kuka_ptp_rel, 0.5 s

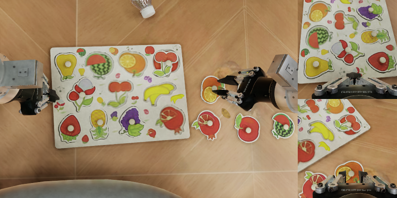R joints -47 65 15 40 -25 -1 -52, 452 -319 30, 22 36 -90, 85 -52 1, 24. L joints 30 -75 41 -38 2 4 43, 428 35 18, -1 -42 -91, -100 2 0, 0. Camera 300 -4 846, 15 -19 -97, -3 -98 18

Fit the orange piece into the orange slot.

R: PTP_REL {A1 1.37, A2 0.83, A3 -0.44, A4 -3.54, A5 -0.40, A6 1.76, A7 1.16}
R: GRIP(25.6)
